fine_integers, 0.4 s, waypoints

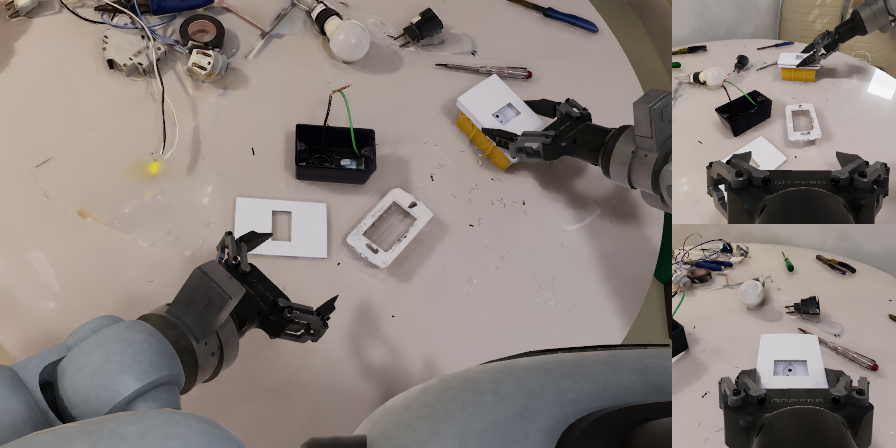R 540 -238 59, 67 47 -58, 57 -82 0, 80. L 302 72 109, 56 -62 -55, -75 -67 0, 100. Camera -5 200 850, 42 -20 -88, -10 -98 18
53967,-23805,5933,-24483,-7679,-12701,7962,30157,7227,10855,22538,-10091,12171,10047

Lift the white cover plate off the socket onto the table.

54692,-30696,8210,-24468,-7655,-12697,6145,30147,7221,10858,22547,-10116,12157,10177
